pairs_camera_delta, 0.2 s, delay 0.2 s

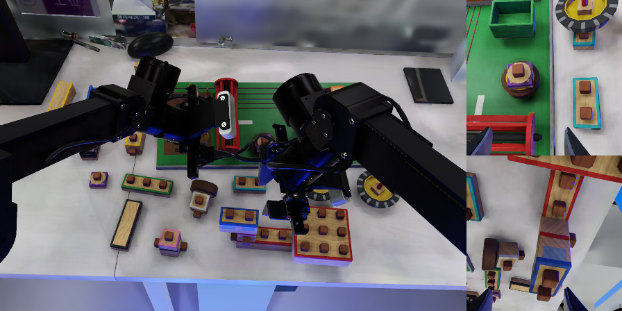R 50 66 647, -38 48 79, 9 87 -49, 48. L -15 -27 751, 73 20 65, 3 94 -33, 51. Camera 701, 4 -57 -82

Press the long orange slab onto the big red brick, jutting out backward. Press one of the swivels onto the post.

R: position x=+66 y=-38 z=-4 rotation rx=+15.4 ry=-7.4 rz=-28.0 grip=+1 | L: position x=+53 y=-7 z=+38 rotation rx=-1.3 ry=-1.9 rz=-4.1 grip=+1
